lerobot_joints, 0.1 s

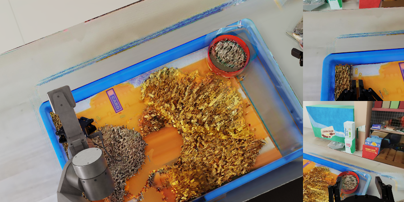R joints -21 23 58 -115 18 32 69, 364 -437 255, 88 38 -27, 39 -92 -2, 70. L joints -19 14 43 -101 -64 45 63, 497 66 54, 70 -6 -71, -8 -100 0, 5. Camera 119 48 1091, 31 -16 -94, -45 -89 0
{"right_j1.pos": -20.8, "right_j2.pos": 23.0, "right_j3.pos": 58.2, "right_j4.pos": -114.6, "right_j5.pos": 17.6, "right_j6.pos": 31.9, "right_j7.pos": 68.9, "right_grip.pos": 100, "left_j1.pos": -18.8, "left_j2.pos": 13.6, "left_j3.pos": 43.0, "left_j4.pos": -100.9, "left_j5.pos": -63.7, "left_j6.pos": 45.1, "left_j7.pos": 62.7, "left_grip.pos": 7}

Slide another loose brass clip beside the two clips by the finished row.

{"right_j1.pos": -20.8, "right_j2.pos": 23.0, "right_j3.pos": 58.2, "right_j4.pos": -114.6, "right_j5.pos": 17.6, "right_j6.pos": 31.9, "right_j7.pos": 68.9, "right_grip.pos": 100, "left_j1.pos": -18.8, "left_j2.pos": 13.6, "left_j3.pos": 43.0, "left_j4.pos": -100.9, "left_j5.pos": -63.7, "left_j6.pos": 45.1, "left_j7.pos": 62.8, "left_grip.pos": 28}
